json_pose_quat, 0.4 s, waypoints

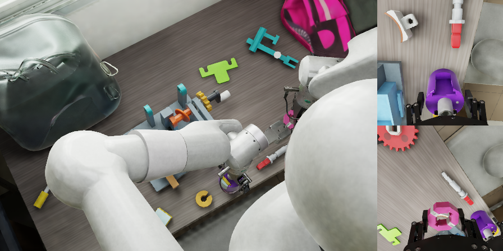R 243 -219 147, -2 1 -100, -81 59 2, 49. L 217 -29 56, 0 1 -100, -99 -14 0, 70. Camera 52 198 1220, 27 -16 -95, -51 -86 0
{"right": {"position": [0.243, -0.219, 0.147], "rotation": [0.006, 0.453, -0.891, -0.008], "gripper": 0.049}, "left": {"position": [0.217, -0.029, 0.056], "rotation": [0.003, -0.755, 0.656, 0.001], "gripper": 0.070}}

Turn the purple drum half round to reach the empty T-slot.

{"right": {"gripper": 0.006}, "left": {"position": [0.218, -0.030, 0.055], "gripper": 0.030}}
